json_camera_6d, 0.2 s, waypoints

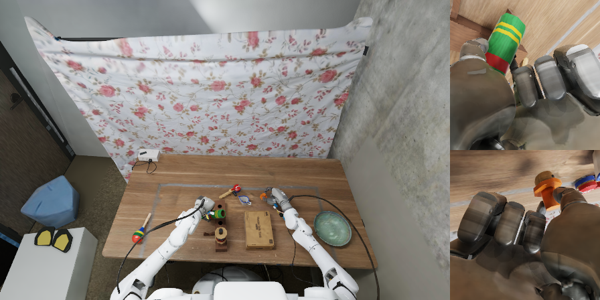R 235 278 1448, -57 28 77, -44 69 -58, 14, tips -52 -152 231, -54 -177 233, -29 -144 135, -8 -146 131, 11 -151 124. L -85 350 1279, -16 64 75, 9 -75 65, 35, tips -68 146 223, -72 195 225, -32 151 125, -12 153 123, 9 160 116. Camera 1332, 0 -67 -75
{"right": {"position": [0.235, 0.278, 1.448], "rotation": [0.695, 0.669, 0.264, -0.443, 0.688, -0.575], "gripper": 0.014, "thumb": [-0.052, -0.152, 0.231], "index": [-0.054, -0.177, 0.233], "middle": [-0.029, -0.144, 0.135], "ring": [-0.008, -0.146, 0.131], "little": [0.011, -0.151, 0.124]}, "left": {"position": [-0.085, 0.350, 1.279], "rotation": [-0.983, -0.174, -0.065, 0.090, -0.751, 0.654], "gripper": 0.035, "thumb": [-0.068, 0.146, 0.223], "index": [-0.072, 0.195, 0.225], "middle": [-0.032, 0.151, 0.125], "ring": [-0.012, 0.153, 0.123], "little": [0.009, 0.160, 0.116]}}

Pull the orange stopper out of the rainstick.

{"right": {"position": [0.242, 0.276, 1.461], "rotation": [0.711, 0.657, 0.251, -0.443, 0.695, -0.566], "gripper": 0.000, "thumb": [-0.052, -0.152, 0.231], "index": [-0.053, -0.176, 0.233], "middle": [-0.029, -0.144, 0.135], "ring": [-0.008, -0.146, 0.131], "little": [0.011, -0.151, 0.124]}, "left": {"position": [-0.085, 0.350, 1.279], "rotation": [-0.983, -0.173, -0.065, 0.089, -0.751, 0.655], "gripper": 0.000, "thumb": [-0.068, 0.145, 0.223], "index": [-0.072, 0.195, 0.225], "middle": [-0.032, 0.151, 0.125], "ring": [-0.012, 0.153, 0.123], "little": [0.009, 0.160, 0.116]}}
